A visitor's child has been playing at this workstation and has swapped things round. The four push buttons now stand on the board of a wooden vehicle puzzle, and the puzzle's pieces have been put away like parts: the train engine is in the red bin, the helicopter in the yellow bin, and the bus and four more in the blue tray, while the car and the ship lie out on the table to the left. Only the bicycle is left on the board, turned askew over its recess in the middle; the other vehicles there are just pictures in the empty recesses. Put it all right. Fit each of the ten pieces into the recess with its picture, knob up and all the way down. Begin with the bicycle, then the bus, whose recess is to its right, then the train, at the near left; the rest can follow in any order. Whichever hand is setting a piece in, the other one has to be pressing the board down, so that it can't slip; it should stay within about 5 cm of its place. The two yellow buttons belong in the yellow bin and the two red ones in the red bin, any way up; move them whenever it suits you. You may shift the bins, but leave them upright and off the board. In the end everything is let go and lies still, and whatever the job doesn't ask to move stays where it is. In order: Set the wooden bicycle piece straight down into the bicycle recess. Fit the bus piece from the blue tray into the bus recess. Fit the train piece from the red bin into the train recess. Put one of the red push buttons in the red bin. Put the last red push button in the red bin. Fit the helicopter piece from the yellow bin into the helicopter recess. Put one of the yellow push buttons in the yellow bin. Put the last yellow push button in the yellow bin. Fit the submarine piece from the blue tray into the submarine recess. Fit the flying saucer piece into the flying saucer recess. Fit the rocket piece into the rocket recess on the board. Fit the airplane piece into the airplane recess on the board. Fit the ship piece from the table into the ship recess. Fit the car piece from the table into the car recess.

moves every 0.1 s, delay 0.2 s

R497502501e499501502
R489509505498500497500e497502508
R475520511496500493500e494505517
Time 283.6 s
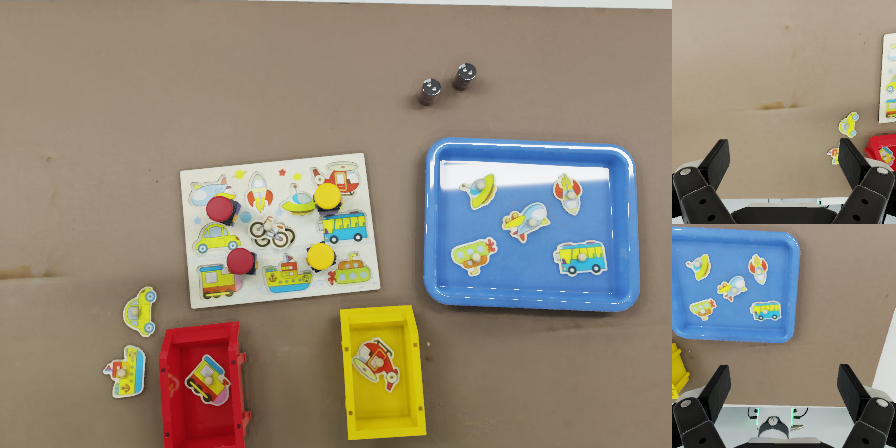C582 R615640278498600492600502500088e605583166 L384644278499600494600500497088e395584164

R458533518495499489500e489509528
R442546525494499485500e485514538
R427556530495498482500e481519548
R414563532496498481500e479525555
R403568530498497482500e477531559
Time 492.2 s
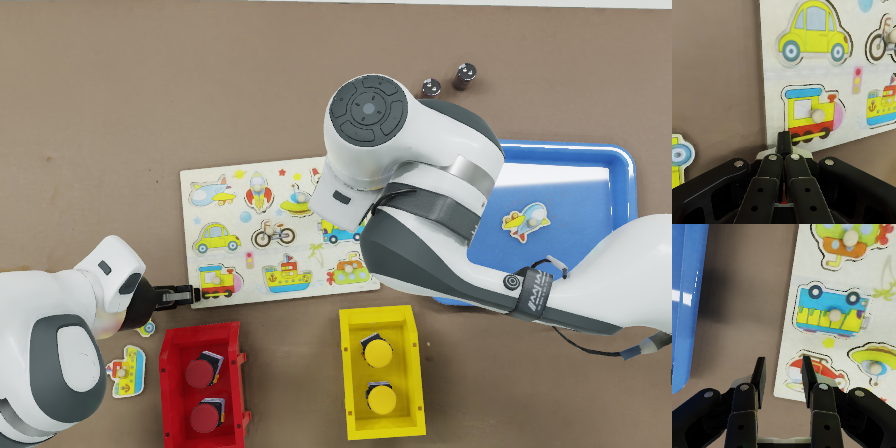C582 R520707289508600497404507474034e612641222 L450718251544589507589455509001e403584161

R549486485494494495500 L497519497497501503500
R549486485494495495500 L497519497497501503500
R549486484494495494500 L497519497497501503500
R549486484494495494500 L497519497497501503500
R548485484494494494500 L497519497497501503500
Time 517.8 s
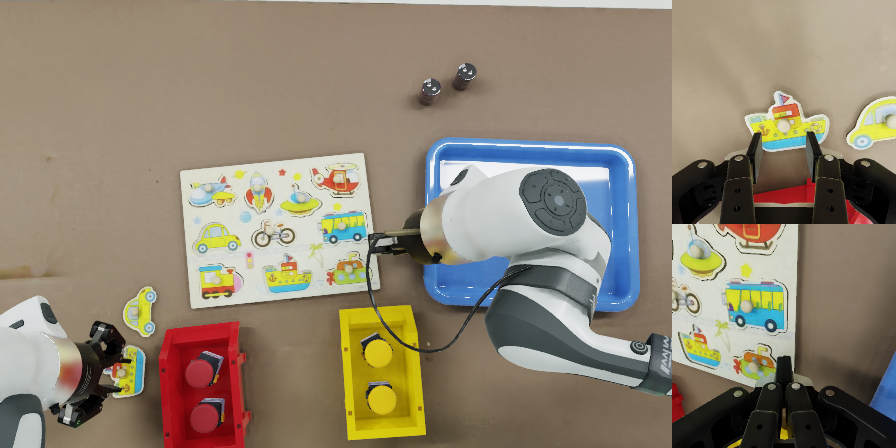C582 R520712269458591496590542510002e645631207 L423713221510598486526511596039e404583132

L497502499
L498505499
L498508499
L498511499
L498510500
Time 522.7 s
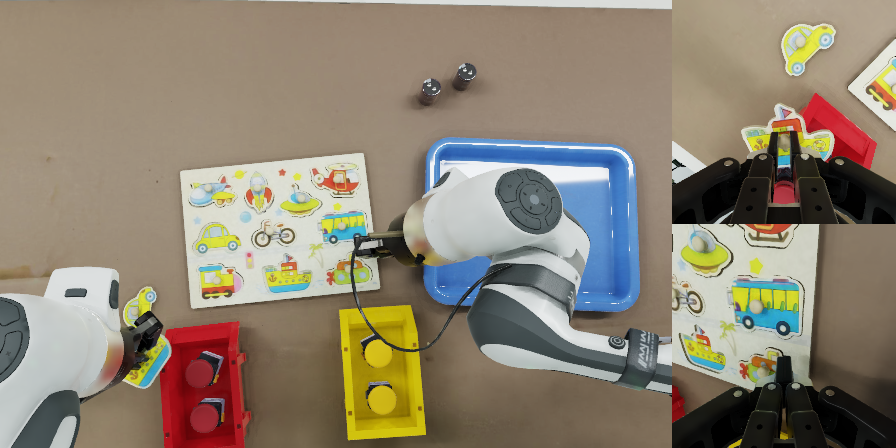C582 R516715268458591494590542510002e641632210 L439691230498599487572511568012e403583133

R498507502 L547504533496524499490
R498507502 L547503532496524499490
R498508502 L547503532496524499490
R498508502 L547505531496524499490
R497508502 L547507531496524499490
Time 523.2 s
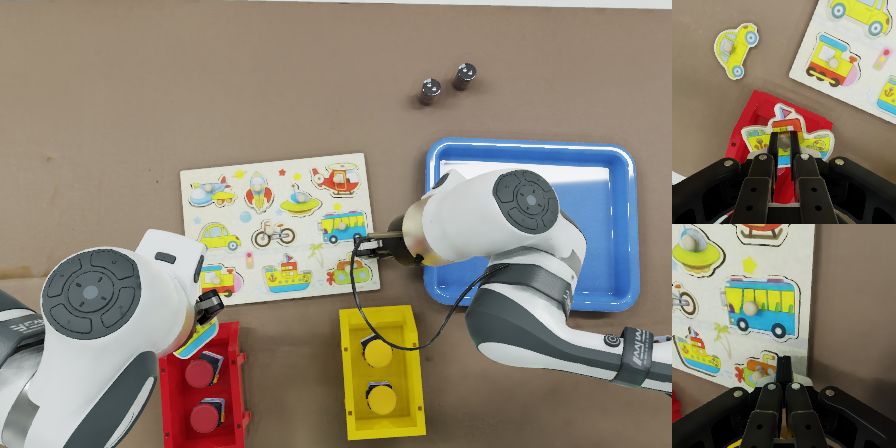C582 R516717268458591493590542510002e641632210 L456692240492599488590512543012e406583151

R497506502 L546512530496524499490
R497505502 L545516530495524499490
R498506503 L543521529495524499490
R498509503 L542524529495524499490
R498511503 L539528527495524499490
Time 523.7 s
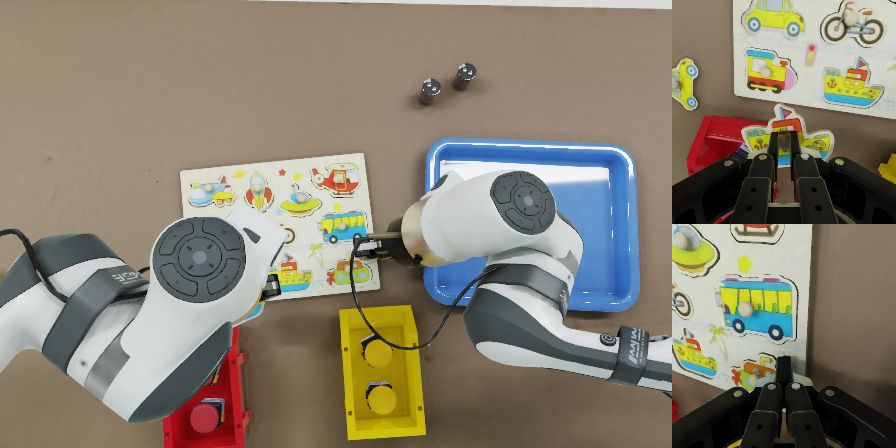C582 R516718267458591493590542509002e641633211 L471695250488599491598513516012e410587167

R498513502 L536529525496522499490
R499514502 L528524520496518498490
R499514502 L521523516497512498490
R500514501 L515521514497507498490
R500514501 L511520512498505498490
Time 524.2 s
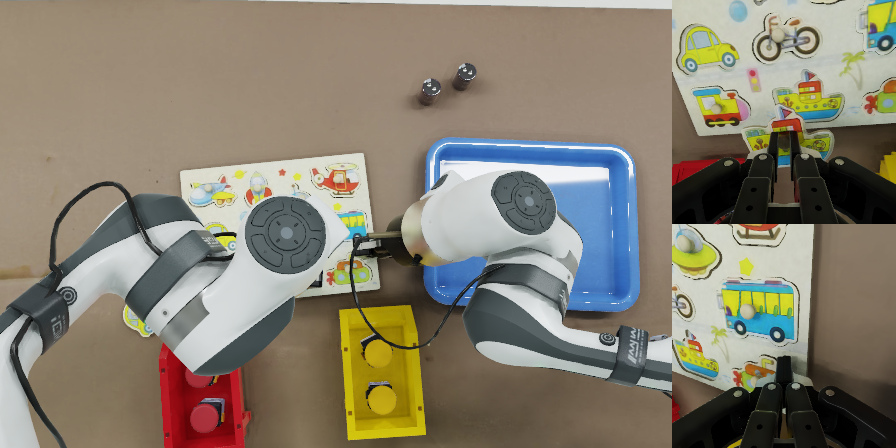C582 R515718268457590494590543509002e640633211 L481704255485598491599514493012e415593180

R500514501 L510518510498504498490
R500514501 L509515509498503498490
R500514501 L507510509498502498490
R500514501 L506506509499502498490
R500514501 L505504509499502498490
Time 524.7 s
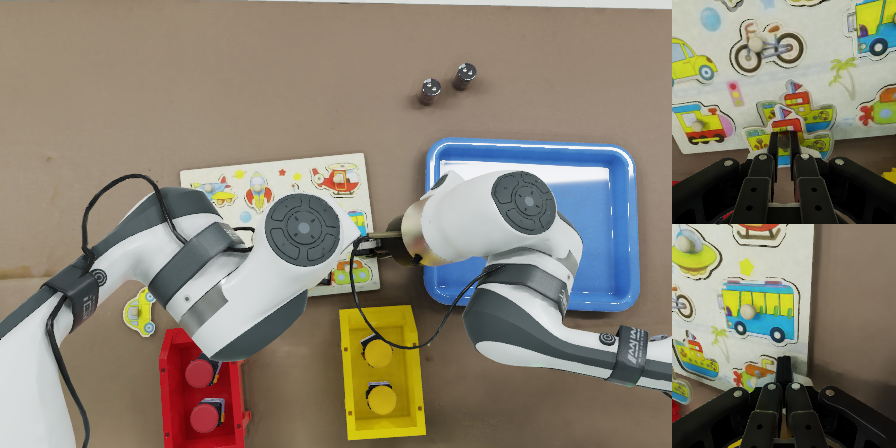C582 R515718268457590494590543509002e640633211 L483709256485598491598514490012e416595184

R500514501 L505503509
R500514501 L505503508
R500514501 L505503508
R500514501 L504506507
R500514501 L503509505
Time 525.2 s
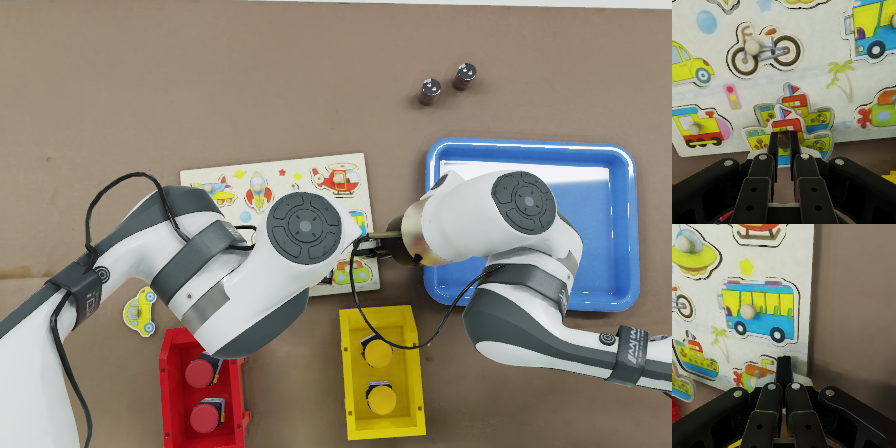C582 R515718268457590494590543509002e640633211 L483710257485598491598514489012e416596185

R500514501 L501509503
R500514501 L500510502
R500514501 L499509502
R500514501 L499507502
R500514501 L499504501
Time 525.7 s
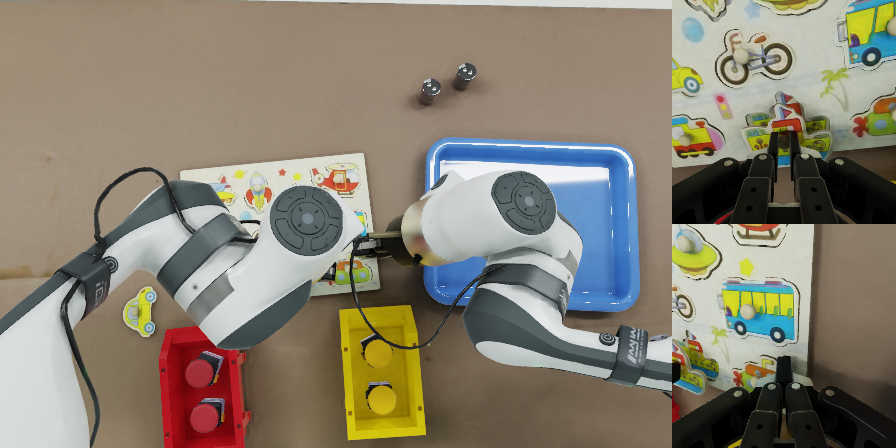C582 R515718268457590494590543509002e640633211 L484713258486599490598513488012e417598187

R500514501 L499502501
R500514501
R500514501
R500514501
R500514501
R500514501
R500514501
R500514501
R500514501
R500514501 L499501500
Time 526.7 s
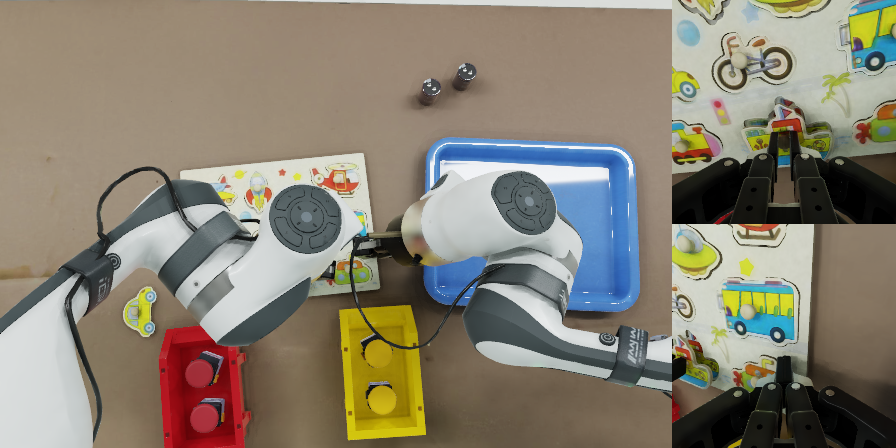C582 R515718268457590494590543509002e640633211 L484714259486599490599513488012e417598188

R500514501 L499503500
R500514501 L499504500
R500514501 L499506499500501500490
R500514501 L499506499
R500514501 L499505499
R500514501 L499504498
R500514501 L499503498
R500514501 L499502498
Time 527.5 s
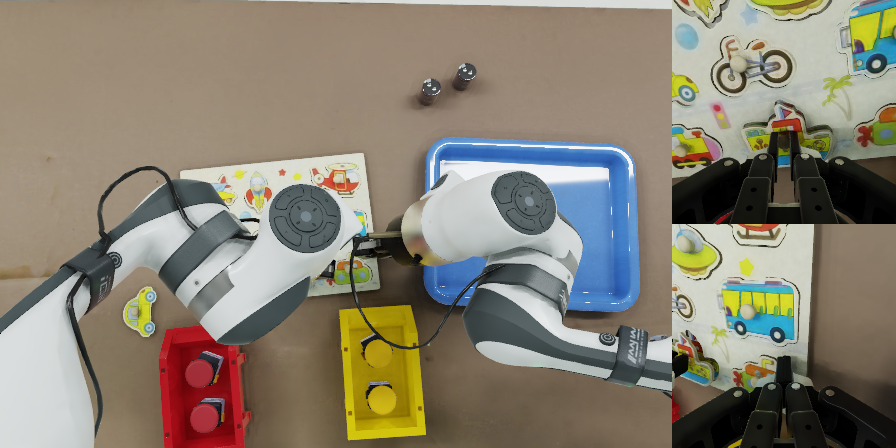C582 R515718268457590494590543509002e640633211 L484715259486599490598512487012e417599189

R500514501 L499502498
R500514501 L499502498
R500514501 L499502498
R500514501
R500514501
R500514501
R500514501
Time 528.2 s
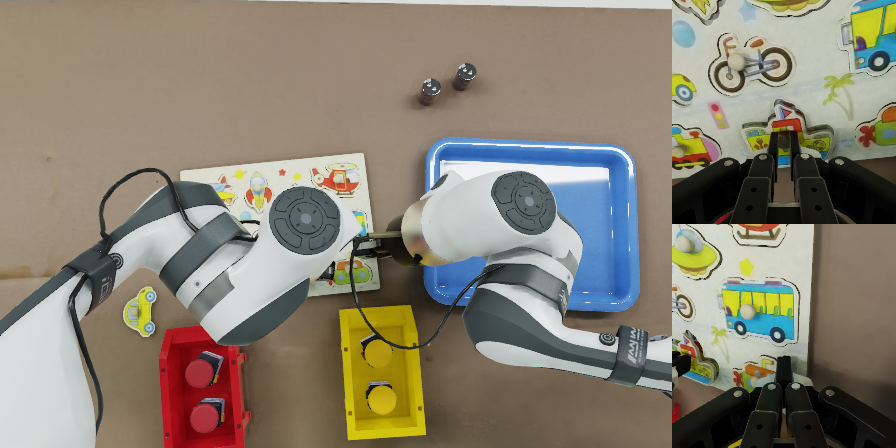C582 R515718268457590494590543509002e640633211 L484716259486599490598512487012e417599189

R500514501
R500514501 L500500501
R500514501 L500501501
R500514501 L500502500
R500514501 L500503500
R500514501 L500505500
R500514501 L500507500
R500514501 L500506500
R500514501 L501505500
R500514501 L501504500
R500514501 L502502500
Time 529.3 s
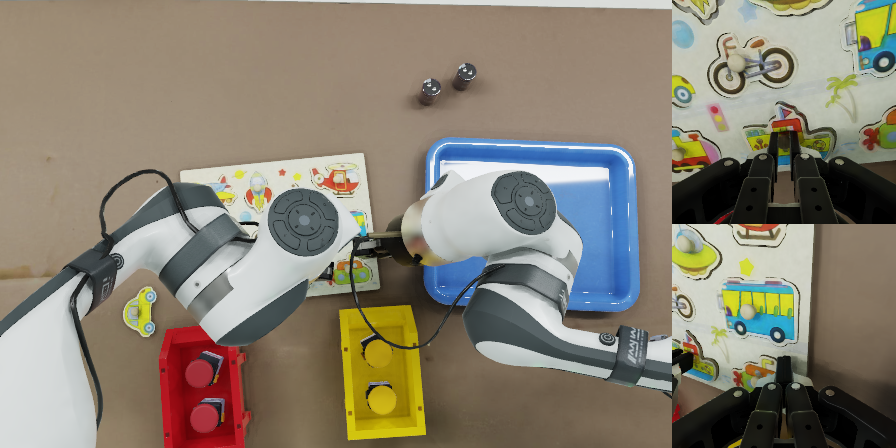C582 R515718268457590494590543509002e640633211 L484717259486599490598513487012e417599189

R500514501 L502502500
R500514501 L502502500
R500514501 L501502500
R500514501 L501502500
R500514501 L501502501
R500514501 L501502501
R500514501 L501501501500500500516
R500514501 L501500501500500500516
R500514501 L501499500500500500516
R500514501 L501497501500500500506
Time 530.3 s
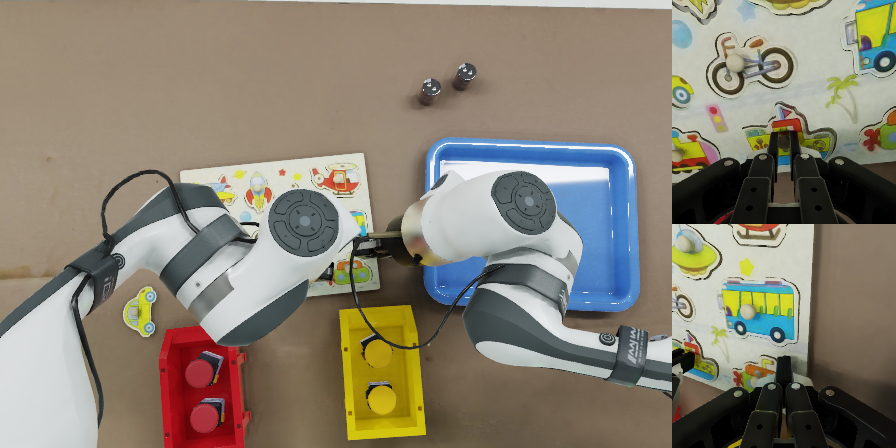C582 R515718268457590494590543509002e640633211 L484718259486599490598513487022e417599189

R500514501 L501486500500497500500
R500514501 L501476500500494500500
R500514501 L500465500501486499500
R500514501 L498456497501479499500
R500514501 L488454492500474498500
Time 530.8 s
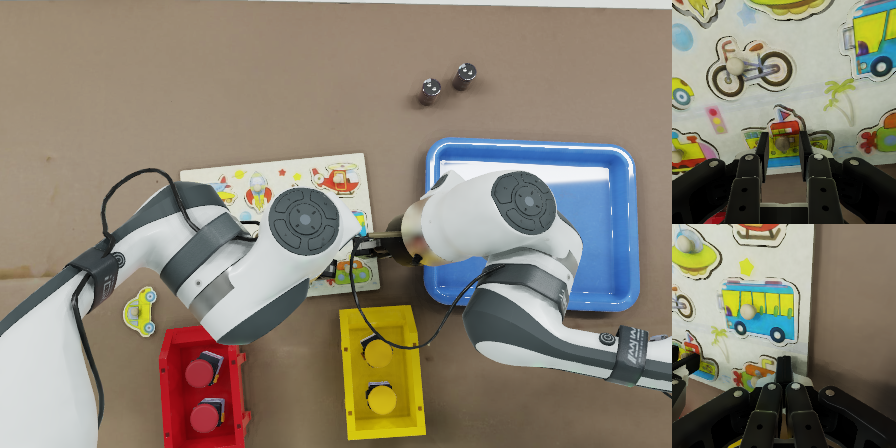C582 R515718268457590494590543509002e640633211 L484716260487599491599512491028e417598188

R500514501 L478455488500472498500
R500514501 L468461485501471498500
R500514501 L461468481501471498500
R500514501 L456476478501471499505
R500514501 L456481477502471498505
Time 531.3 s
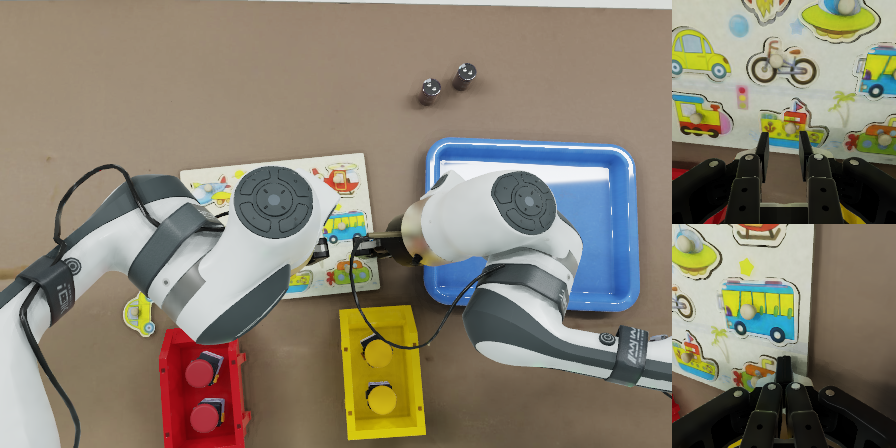C582 R515718268457590494590543509002e640633211 L481706261492599490598510520028e415595183

R500514501 L456487477503471498506
R500514501 L457490477503471498500
R500514501 L457493477503471499500
R500514501 L458494477503471499500
R500514501 L459494478503471499500
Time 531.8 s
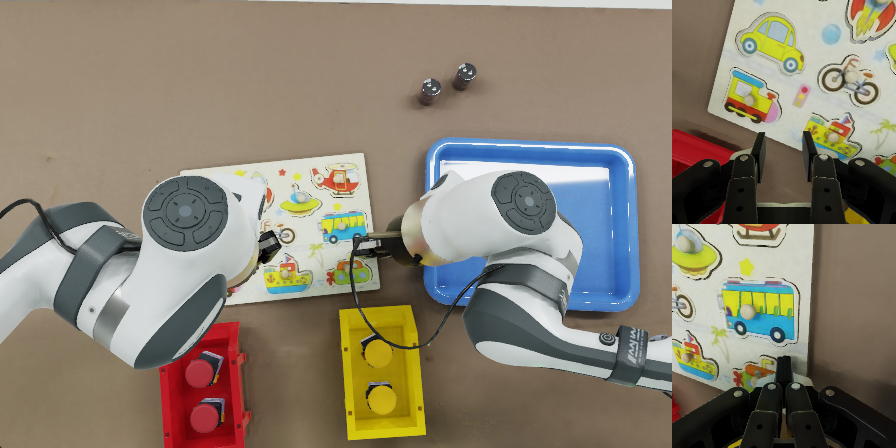C582 R515718268457590494590543509002e640633211 L467703258496599490585508552034e410588173

R500514501 L459494478503471498500
R500514501 L459494478503470498500
R500514501 L458495478504470499500
R500514501 L458495477504471499500
R500514501 L459495477504471499500
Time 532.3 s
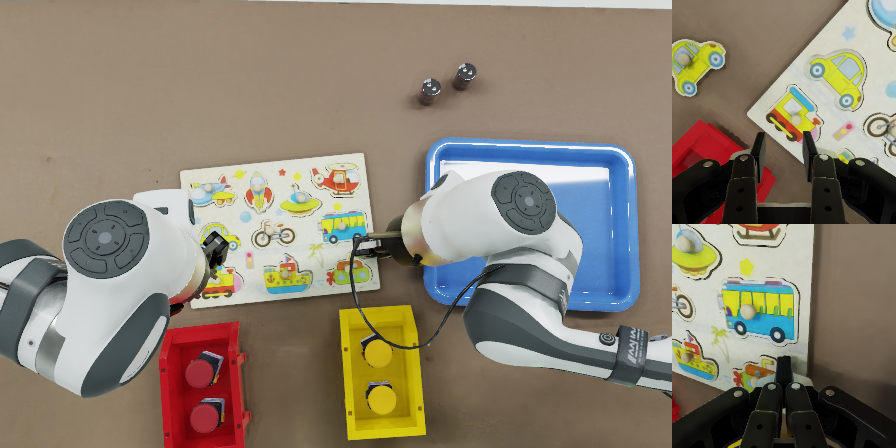C582 R515718268457590494590543509002e640633211 L452704254499600493559506580034e406585163

R500514501 L460495477503471500505
R500514501 L460495478503470500505
R500514501 L461496479503470500505
R500514501 L461497479504471500500
R500514501 L463503480504472500500
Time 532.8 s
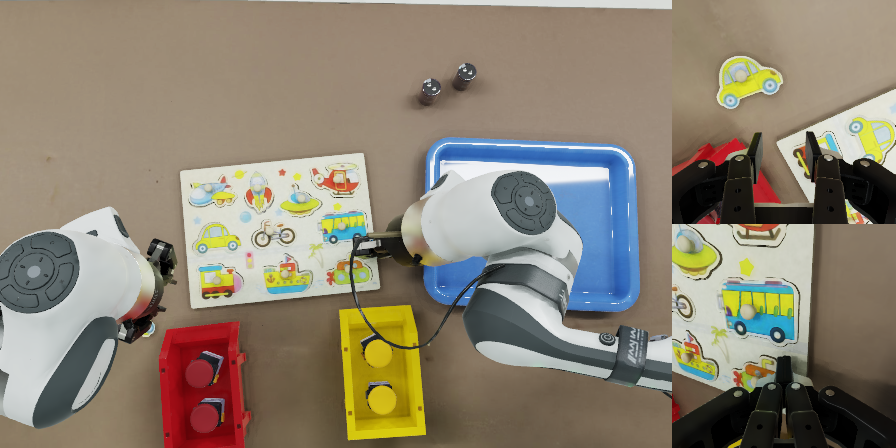C582 R515718268457590494590543509002e640633211 L440705250500600496531504595039e404583155

R500514501 L465508480503474500500
R500514501 L475506482502481500500
R500514501 L483510485502488499500
R500514501 L489511488501494499500
R500514501 L491512489501496499500
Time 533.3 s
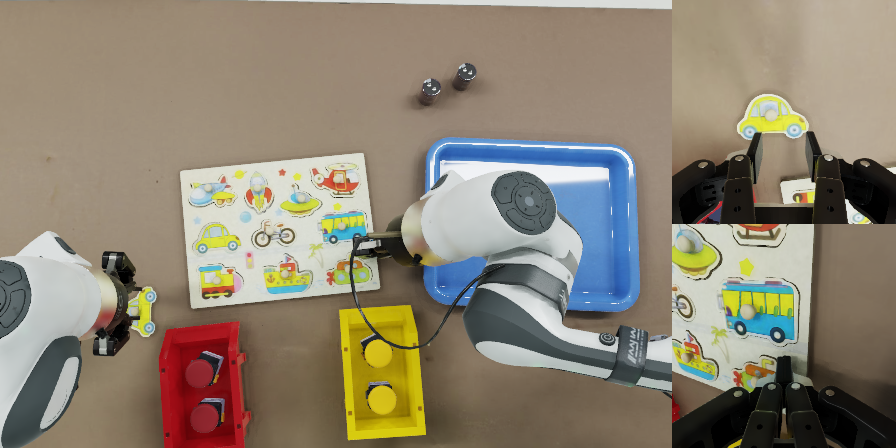C582 R515718268457590494590543509002e640633211 L428710247499600499502501600039e403582150

R500514501 L492512490501497499500
R500514501 L494509492500497499500
R500514501 L496505494500497499500
R500514501 L497502495500497499500
R500514501 L497501496
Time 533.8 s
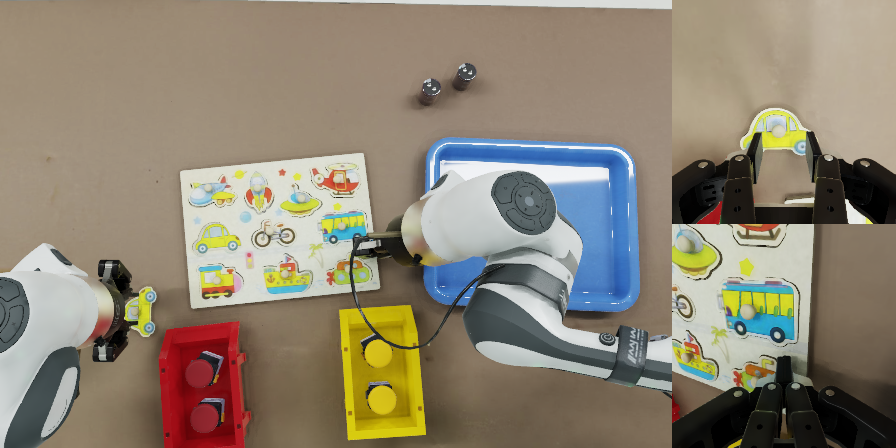C582 R515718268457590494590543509002e640633211 L426714245499600501501499600039e403582150

R500514501 L497501496
R500514501 L497501496
R500514501 L498500496
R500514501 L500499497
R500514501 L501501497
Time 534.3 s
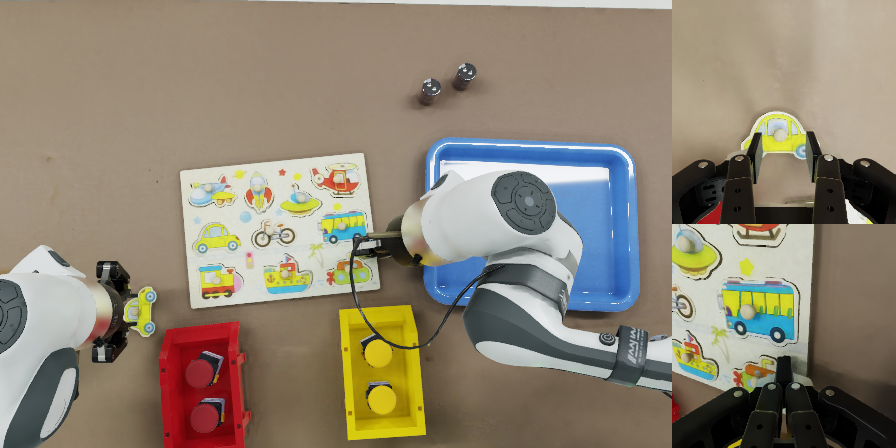C582 R515718268457590494590543509002e640633211 L425714245499600501499499600039e403582150

R500514501 L501504498
R500514501 L501503498
R500514501 L501505499
R500514501 L501507500
R500514501 L502506500
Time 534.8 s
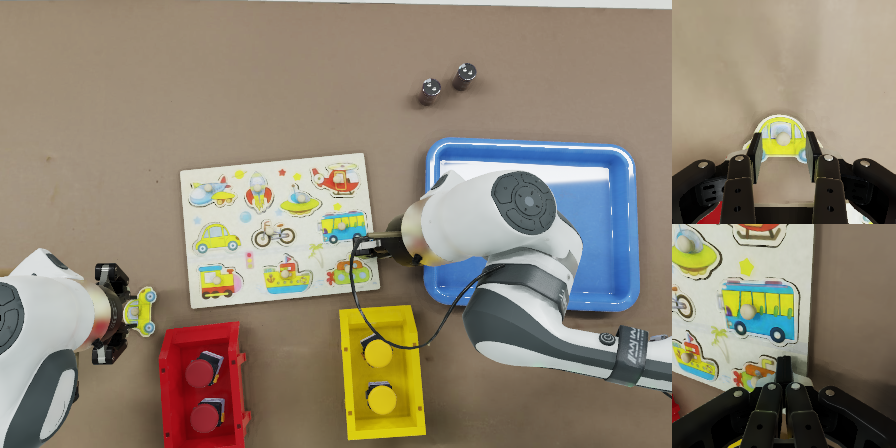C582 R515718268457590494590543509002e640633211 L425715244500600501498499600039e403582150

R500514501 L502508500
R500514501 L502510501
R500514501 L502509501
R500514501 L502507502
R500514501 L502505502
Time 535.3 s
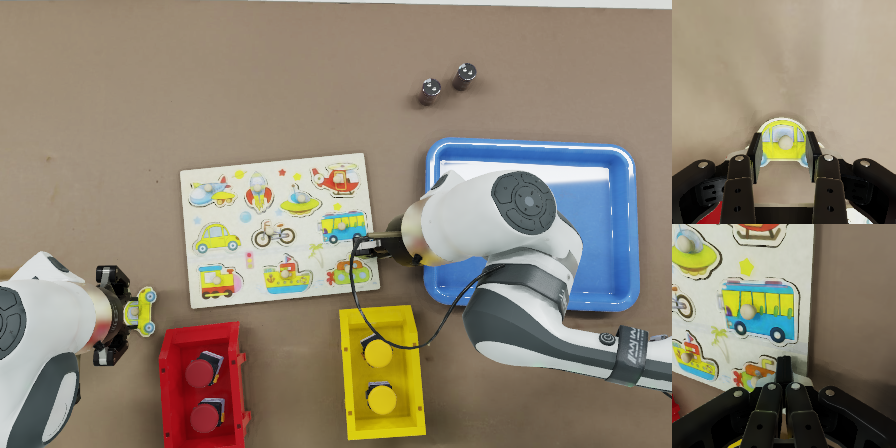C582 R515718268457590494590543509002e640633211 L425717244500600501498499600039e403582150

R500514501 L502503502
R500514501 L502502502
R500514501 L502502502
R500514501 L502502502
R500514501 L501502502
R500514501 L501501503
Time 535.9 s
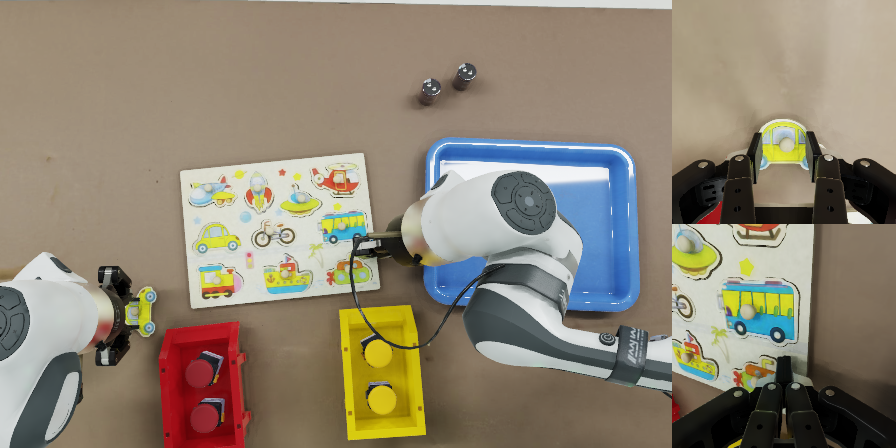C582 R515718268457590494590543509002e640633211 L425718244500600501498499600039e403582151

R500514501 L500500503
R500514501 L500499503
R500514501 L499499502
R500514501
R500514501
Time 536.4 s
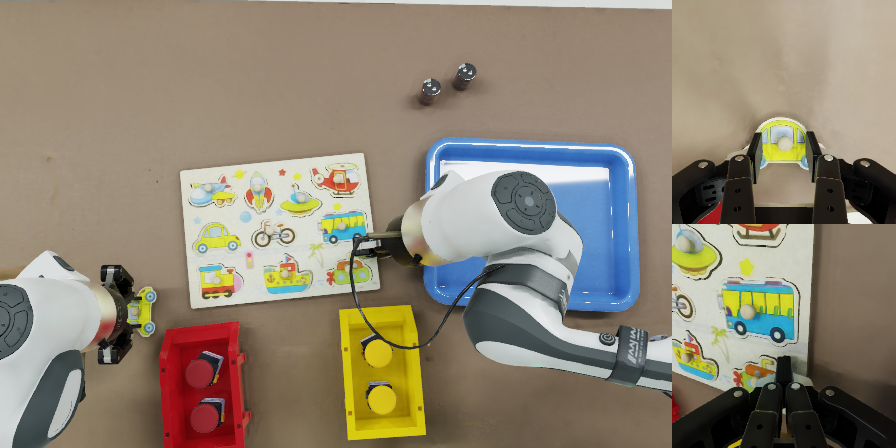C582 R515718268457590494590543509002e640633211 L426719244500600501498499600039e403582152

R500514501
R500514501
R500514501
R500514501 L500500499499500500461
R500514501 L500500499499500500461
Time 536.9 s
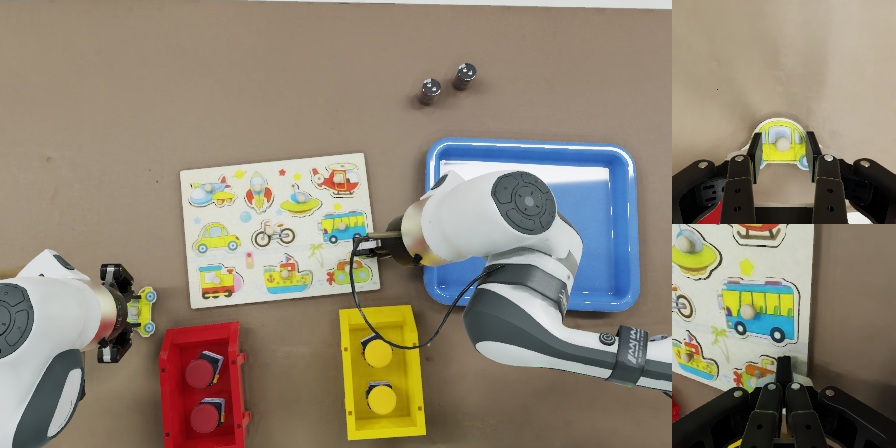C582 R515718268457590494590543509002e640633211 L425718244500600501498499600039e403582152

R500514501 L500500499499500500463
R500514501 L500500499499500500480
R500514501 L500500499500500500488
R500514501 L500500500500500500488
R500514501 L500500500500500500488
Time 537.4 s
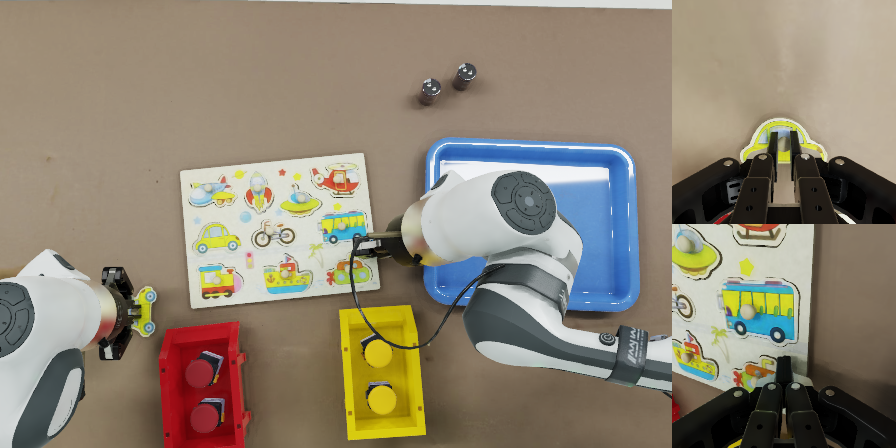C582 R515718268457590494590543509002e640633211 L425718244500600500498500600012e403582152

R500514501
R500514501
R500514501
R500514501
R500514501 L500491500500503500490
R500514501 L500481500500506500490
R500514501 L500473501500514500490
R500514501 L500466500501521500490
R500514501 L505467504501526500490
R500514501 L510470507502527499490
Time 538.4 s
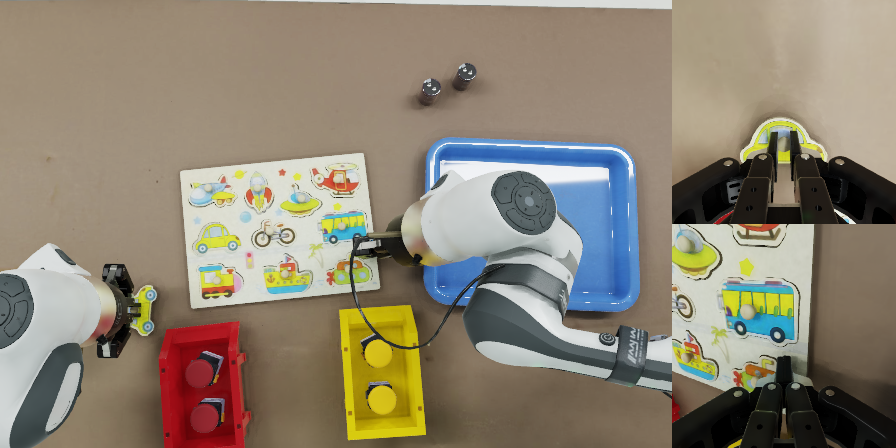C582 R515718268457590494590543509002e640633211 L426715245499600499507501600012e403582152

R500514501 L516479511502528499490
R500514501 L519487514501529499490
R500514501 L520492516501529500490
R500514501 L522497519500530500490
R500514501 L523501522499530499490
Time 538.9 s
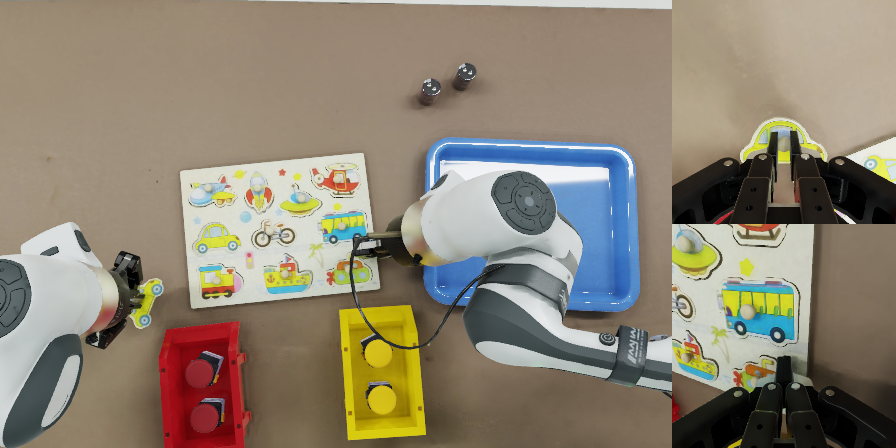C582 R515718268457590494590543509002e640633211 L431707250499600501538499592012e403582151

R500514501 L524502523499530499490
R500514501 L523503524499529499490
R500514501 L523502524499529499490
R500514501 L524501523499529500490
R500514501 L524500523499530500490
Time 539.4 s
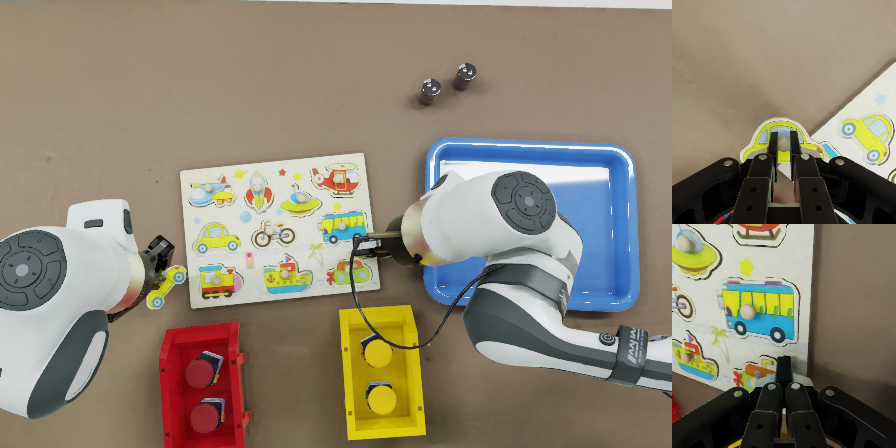C582 R515718268457590494590543509002e640633211 L438707258499600501567499574012e404584159

R500514501 L525500523499530500490
R500514501 L525500523499530499490
R500514501 L526500523499530499490
R500514501 L526500523499530499490
R500514501 L527500523499530500490
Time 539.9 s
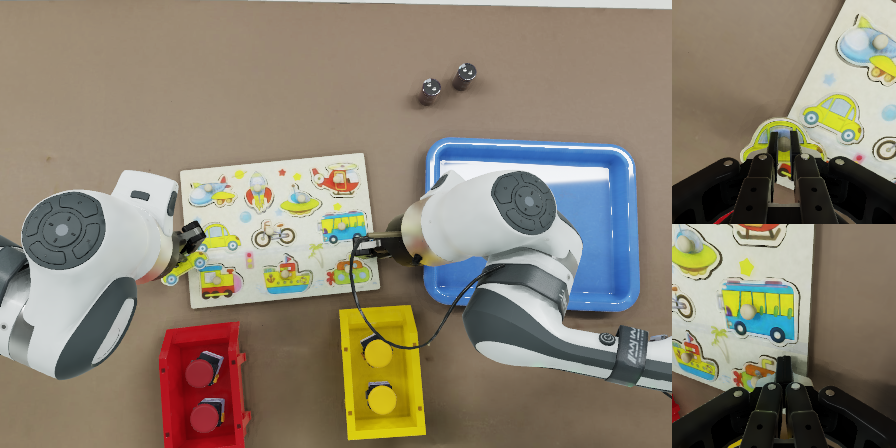C582 R515718268457590494590543509002e640633211 L445708265499600501587500550012e405586168

R500514501 L526500522500529500490
R500514501 L521500516500522499490
R500514501 L517505512500517499490
R500514501 L513508509500513499490
R500514501 L511509508500511500490
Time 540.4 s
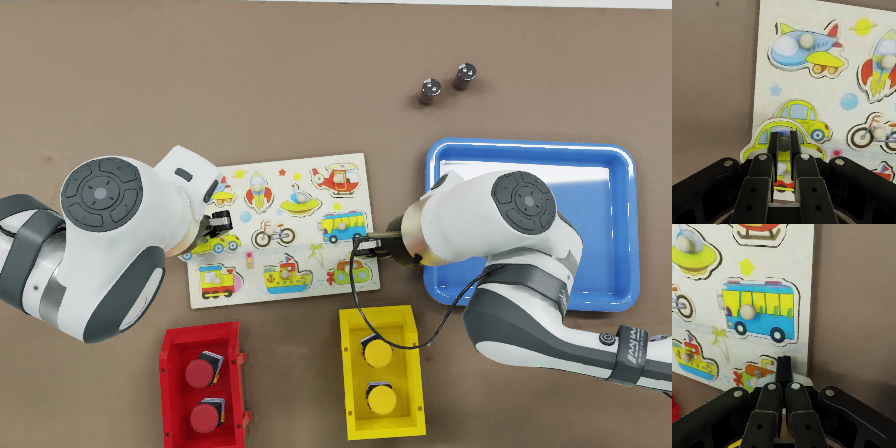C582 R515718268457590494590543509002e640633211 L452708272500600501598500522012e407589176

R500514501 L511508507500509499490
R500514501 L510505505500507499490
R500514501 L508501504501506499490
R500514501 L507499503501505499490
R500514501 L506497502501505499490
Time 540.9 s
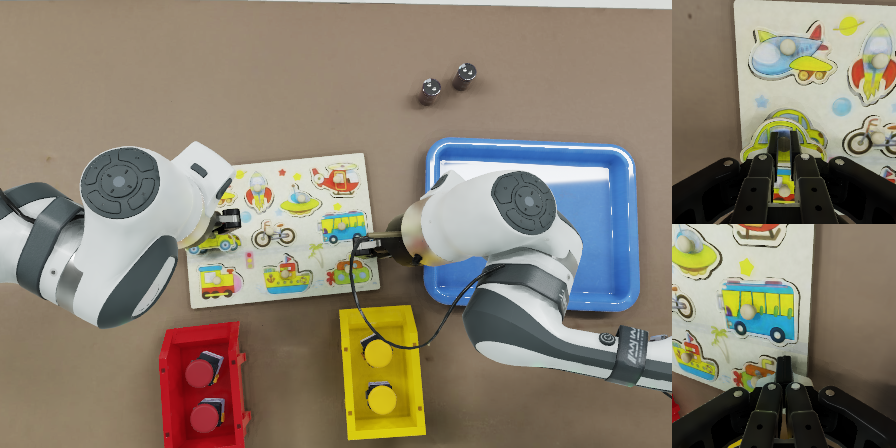C582 R515718268457590494590543509002e640633211 L454712274499600499599501514012e407591180

R500514501 L506497501501504499490
R500514501 L506497501501504499490
R500514501 L505501501501503499490
R500514501 L504504500
R500514501 L502506500
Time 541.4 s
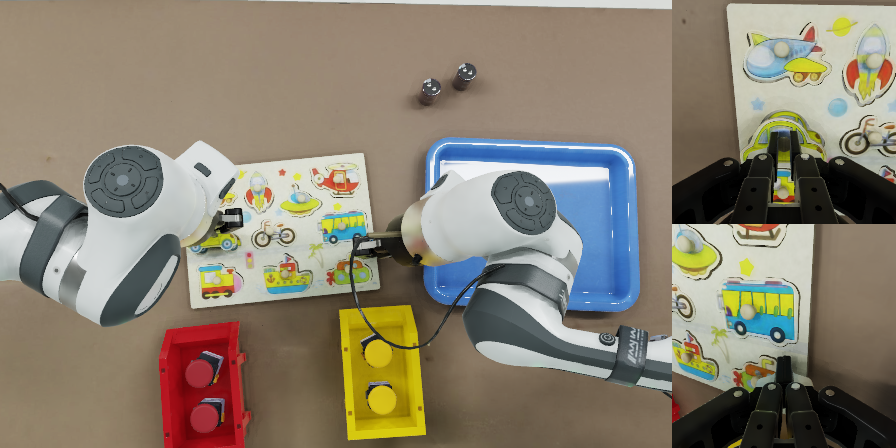C582 R515718268457590494590543509002e640633211 L455712275499600500599501512012e408592181

R500514501 L501509501
R500514501 L500511501
R500514501 L500510500
R500514501 L499507500
R500514501 L499504500
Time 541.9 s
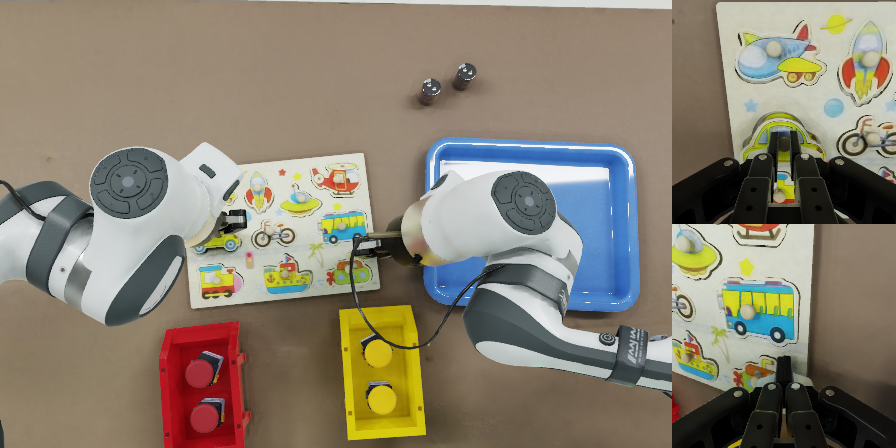C582 R515718268457590494590543509002e640633211 L456713275500600500599500510012e408592182

R500514501 L498502500
R500514501
R500514501
R500514501 L498501500
R500514501 L498501499
R500514501 L498501499
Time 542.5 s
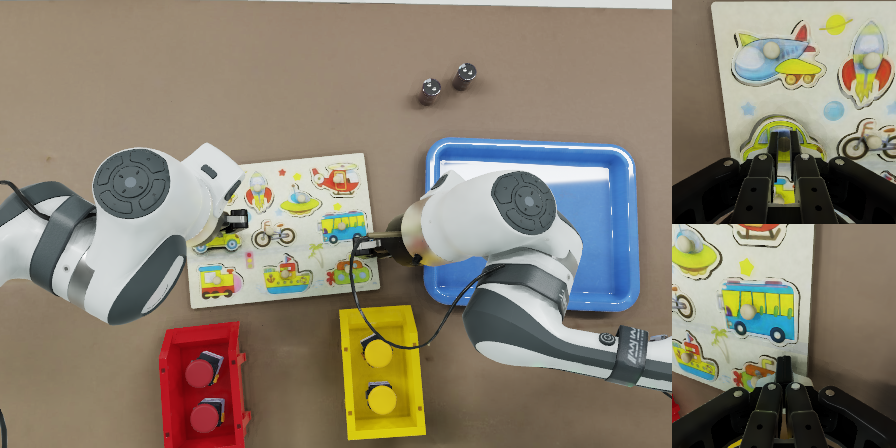C582 R515718268457590494590543509002e640633211 L457714275500600500599500510012e408592182

R500514501 L498501499
R500514501 L498500499
R500514501
R500514501
R500514501 L500498499
